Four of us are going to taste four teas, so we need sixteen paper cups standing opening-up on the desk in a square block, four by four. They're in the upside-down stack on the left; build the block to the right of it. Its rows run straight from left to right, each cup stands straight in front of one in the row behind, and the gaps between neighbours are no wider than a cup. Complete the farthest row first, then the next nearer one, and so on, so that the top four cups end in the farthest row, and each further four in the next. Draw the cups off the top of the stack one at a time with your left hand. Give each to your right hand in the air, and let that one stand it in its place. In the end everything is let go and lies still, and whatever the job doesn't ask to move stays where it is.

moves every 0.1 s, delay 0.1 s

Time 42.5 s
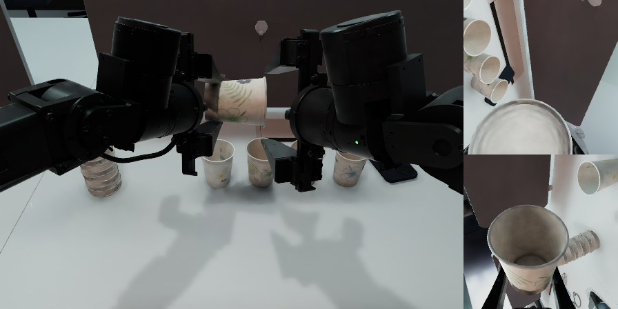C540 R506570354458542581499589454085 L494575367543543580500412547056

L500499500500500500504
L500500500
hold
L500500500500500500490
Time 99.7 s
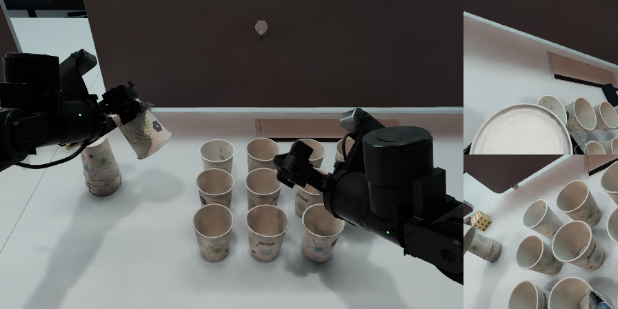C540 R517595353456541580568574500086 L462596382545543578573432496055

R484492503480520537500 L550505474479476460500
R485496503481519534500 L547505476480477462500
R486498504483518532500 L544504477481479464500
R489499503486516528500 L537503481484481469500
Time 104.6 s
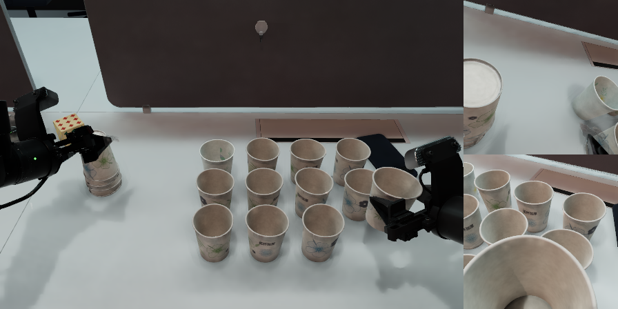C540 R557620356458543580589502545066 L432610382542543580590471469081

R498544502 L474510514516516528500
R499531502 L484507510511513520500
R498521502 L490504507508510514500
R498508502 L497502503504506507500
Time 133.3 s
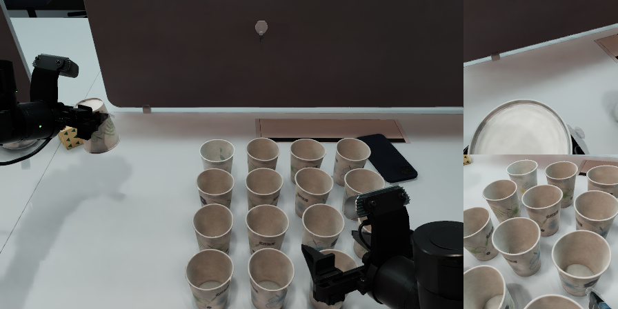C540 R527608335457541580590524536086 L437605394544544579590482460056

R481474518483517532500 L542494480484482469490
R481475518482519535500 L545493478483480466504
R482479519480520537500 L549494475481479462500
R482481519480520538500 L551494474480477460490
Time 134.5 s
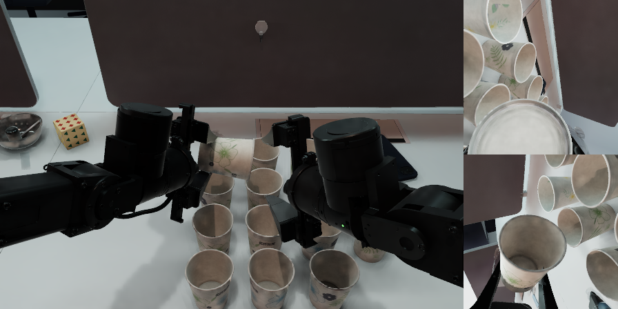C540 R507596354458543580504589455086 L493601367545543578505411546056

R499497503498504506500 L505496500497493492490
R500497502500502503500 L501497502499496496504
R500497501 L499497503501497499500
R501498501 L499497502501498500490
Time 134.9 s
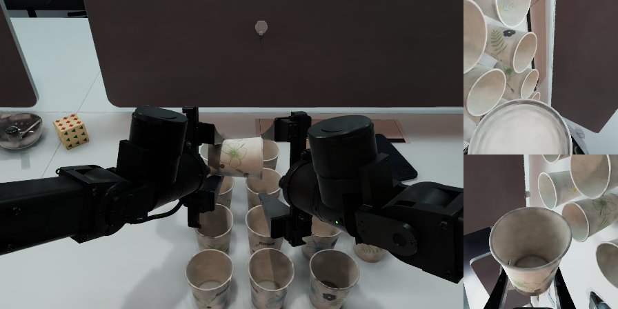C540 R506595354458541581499589454086 L494601367544543579500412548056

L499496502
L499496502501498499504
L499498501
L500498501501499500490
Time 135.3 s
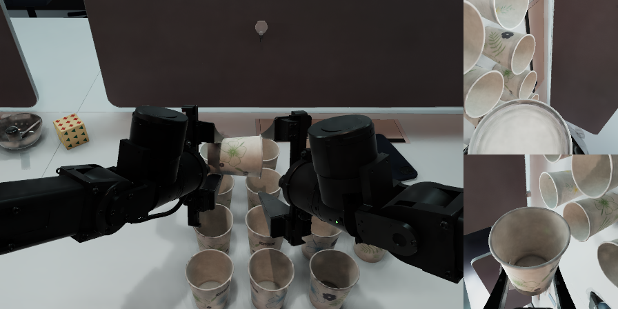C540 R506595354458541581499589454086 L494601367543543580499412548056

hold
L500499500500500500504
hold
R496503507 L500500500500500500490
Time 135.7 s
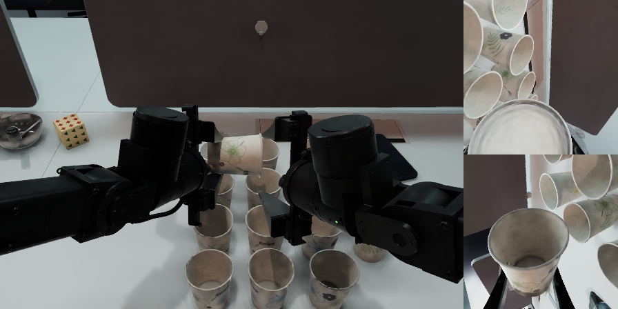C540 R506595355458542581499589454086 L494601367542542580499412547056

R492507515
R487511525 L500500500500500500504
R483513532
R484511529 L500500500500500500490
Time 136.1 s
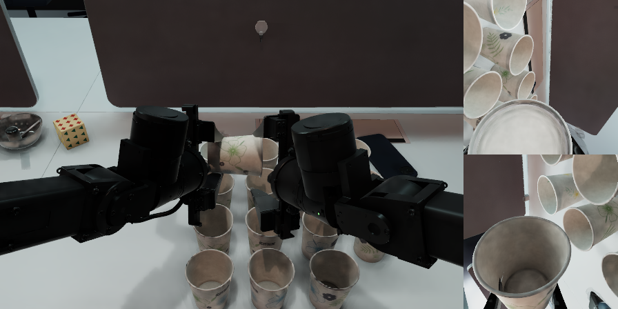C540 R501601364459543581499588453086 L494601367542542580499412547056

R486508523
R492501512501499501472 L500500500500500500504
R496498504501499501472
R498498501501499501484 L500500500500500500490
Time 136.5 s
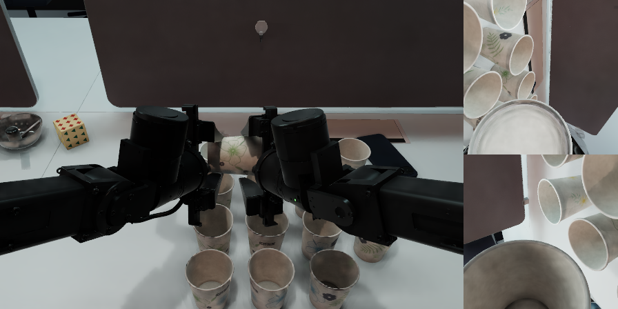C540 R499602369459542581498588453066 L494601367543543580500412547056

R498499500501499500493
R498499500501499500493 L500499501500500499504
R498499500500499500493
R498499500 L500500500500500500526
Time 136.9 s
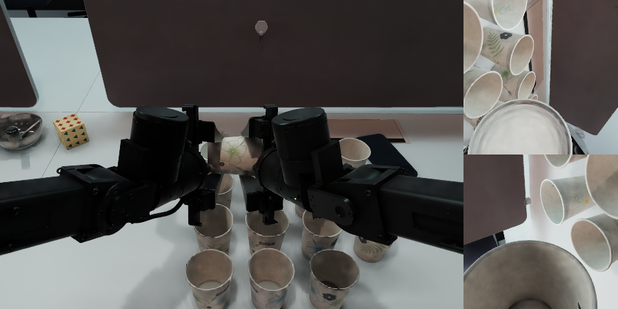C540 R499602369459542581498589454066 L494601367542543580499412547060

L500500500500500500526
R501500499 L494499497500500500518
R502501498 L489497494
R515501490502498495490 L480494488
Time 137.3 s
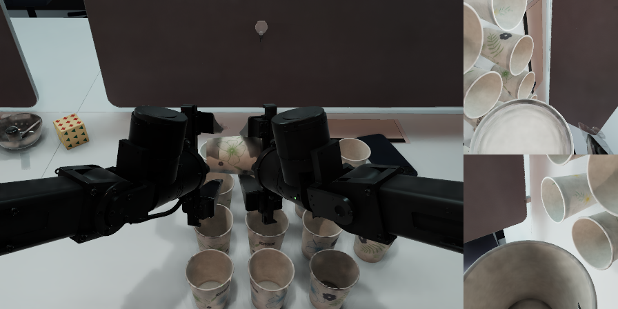C540 R500603368458542581500589454066 L491599366543542580498412547081

R527501482505496491490 L474494484
R542497474511491481490 L472495482
R551498469514486473490 L472496481
R560499462518481463490 L474497481
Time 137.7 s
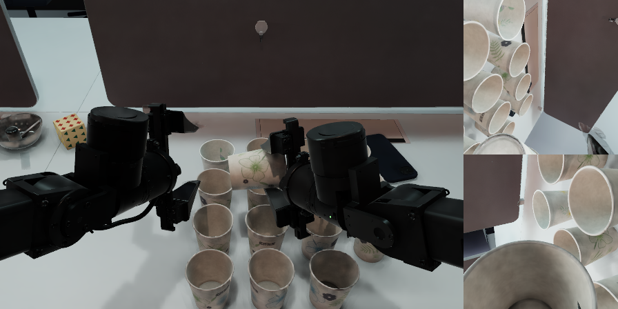C540 R514602359458541581521591465066 L482595361542541581497411546081

R563502458520478457490 L476497482499502502500
R563504457522476452490 L477498483499502502500
R562504457523475449490 L477499483498501502500
R554507460522474450490 L479500484498501502500
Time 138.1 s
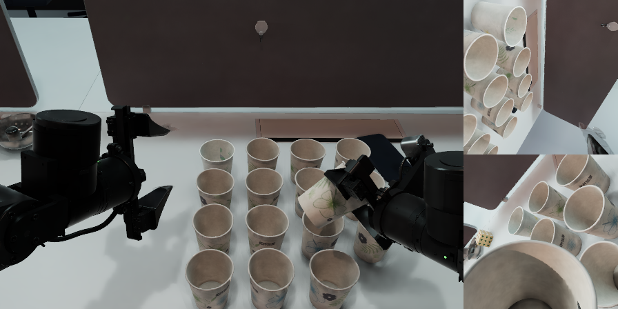C540 R540601345459540582572570502066 L473592355543540581497411546081

R547509463521474451490 L481500486498502502500
R532519472517477457490 L487502489498502502500
R520526480515479462490 L492503491499502502500
R508535490511484472490 L496505494
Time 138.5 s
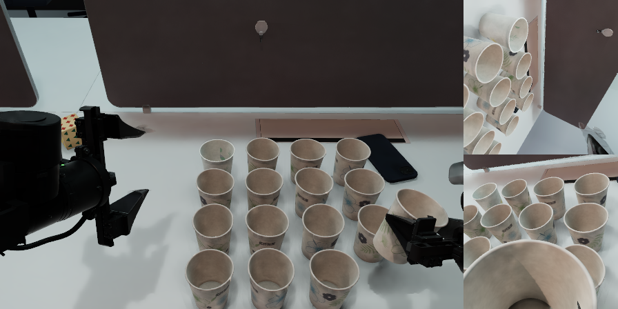C540 R556608334459542581591515538066 L467590351543541581497411546081

R501538496508488481490 L498505497
R498538500505493490490 L500505498
R499538501503497496490 L500505498
R499535501 L500505498
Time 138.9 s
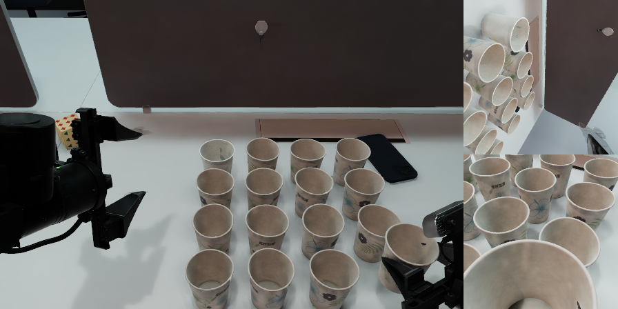C540 R556624333458544580589502546066 L466590351543541581498411546081

R499531502 L500505498
R500521502 L500504498
R500514502 L500502499
R499505501
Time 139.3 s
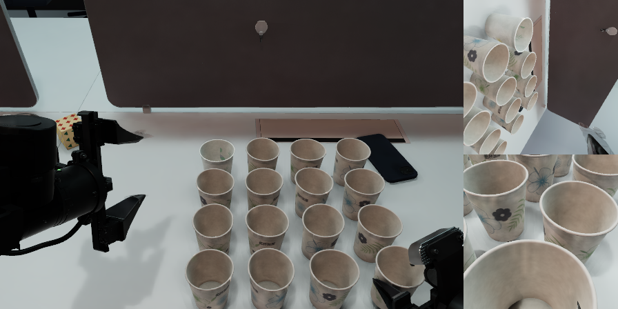C540 R556632334458543580589501546066 L466592350543542580499412547081

hold
hold
hold
hold
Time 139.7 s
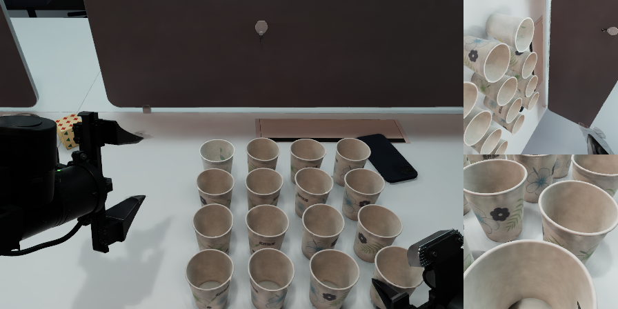C540 R556632334458542580589500546066 L466592350543542580499412547081

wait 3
R500503500
R500506500
R500507500
R500506500
R500505500500500500521
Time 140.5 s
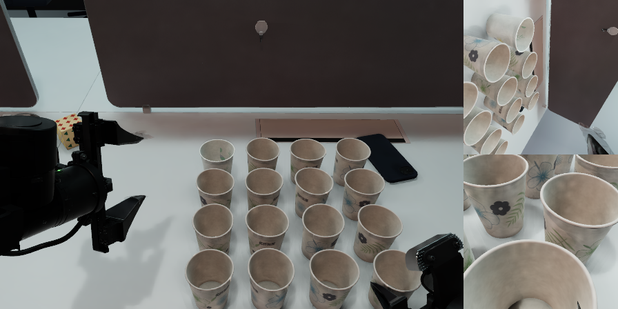C540 R556634334457541580588500547066 L466592350543542580499412547081

R500504499499500500521
R501503499499501500514
hold
hold
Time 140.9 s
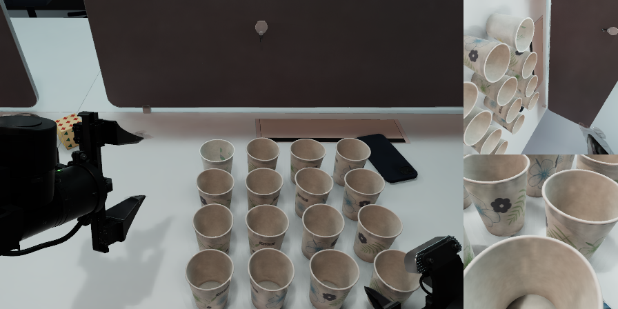C540 R556635333457542580588501547086 L466592350543542580499412547081

hold
hold
R501497499
R501494498
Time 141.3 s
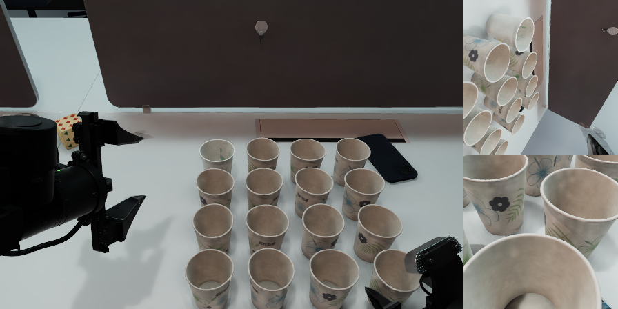C540 R556635334458541581589500546086 L466592350543542580499412547081

R503484494
R505473490
R505464485
R504462482496498501500
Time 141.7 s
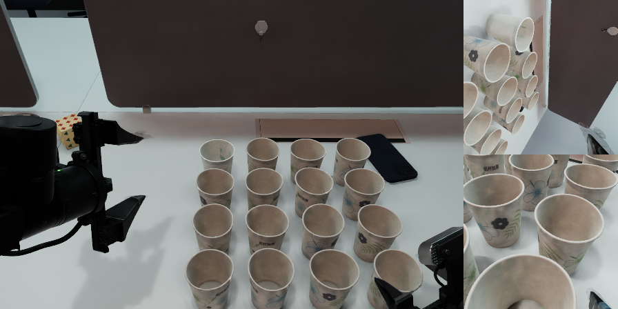C540 R558623331459539582589499545086 L466592350543542580499412547081

R504462481496498501500
R503464482496498501500
R501475485496498501500
R500483489497498501500
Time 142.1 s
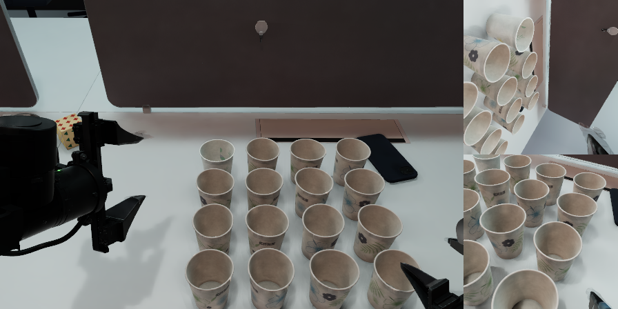C540 R561608326459540582589499545086 L466592350543542580499412547081

R499493493
R498498496
R498500498
R498500499
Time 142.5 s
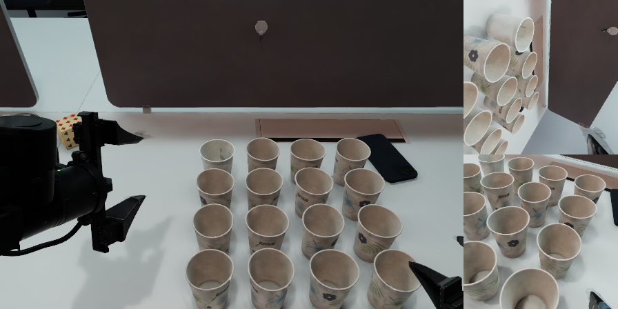C540 R561606325458541581589500546086 L466592350543542580499412547081

hold
hold
hold
hold
hold
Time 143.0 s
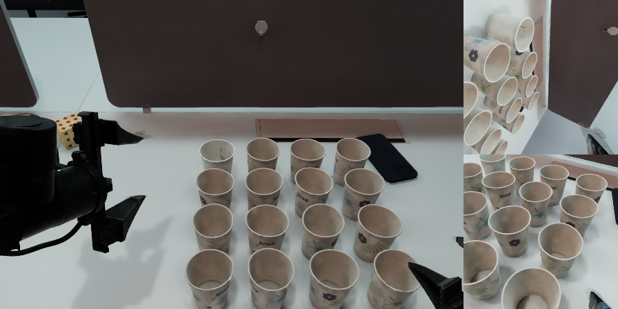C540 R561606325457542580589501546086 L466592350543542580499412547081

hold
hold
hold
hold
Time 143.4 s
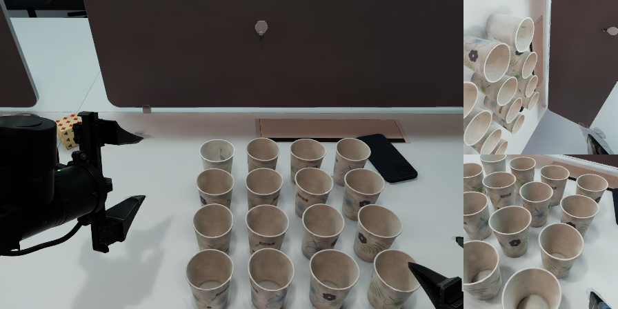C540 R561606325457542580589501547086 L466592350543542580499412547081

hold
hold
hold
hold
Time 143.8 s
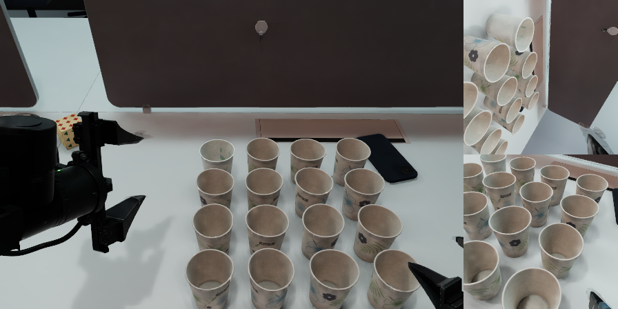C540 R561606325457542580589501547086 L466592350543542580499412547081

hold
hold
hold
hold
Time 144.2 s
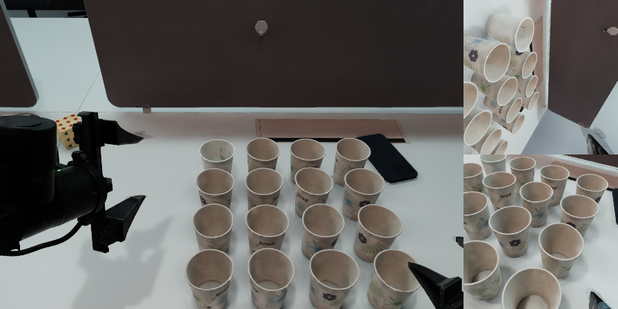C540 R561606325457542580589501547086 L466592350543542580499412547081

done
